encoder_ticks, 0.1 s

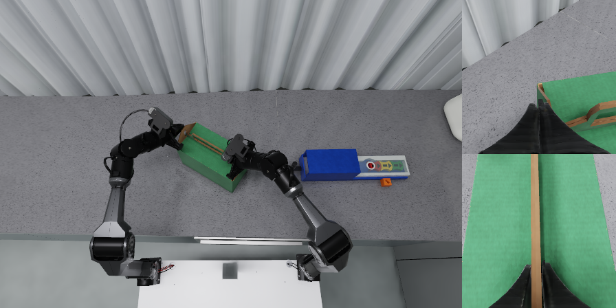R joints 34 93 -92 21 54 -29, 348 -9 170, 37 55 -75, 84 -55 1, 5. L joints -3 95 -91 -47 50 58, 452 158 211, 63 -56 -54, -68 -74 -2, 0. Camera -1 -4 1056, 38 -1 -92, -3 -100 0
2436,3110,1003,2286,2657,1719,5,2018,3128,1018,1518,2614,2710,0

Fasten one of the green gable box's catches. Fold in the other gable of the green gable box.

2429,3110,1014,2293,2662,1713,0,1995,3114,1047,1534,2584,2685,0
